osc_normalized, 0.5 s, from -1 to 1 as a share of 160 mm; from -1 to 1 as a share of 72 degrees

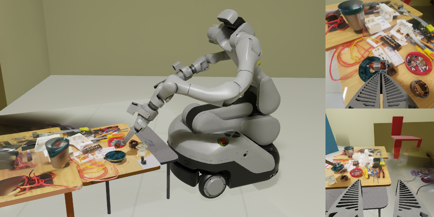R 336 -270 239, 91 0 -42, 0 -100 -1, 98. L 657 125 103, 54 -25 -80, -41 -91 2, 2. Camera 1018 1690 864, -32 -88 -34, -94 34 0

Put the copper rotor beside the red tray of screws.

[0.000, 0.000, 0.000, 0.000, 0.000, 0.000, -0.66, -0.365, -0.698, -0.023, -0.072, -0.020, -0.223, 1.00]
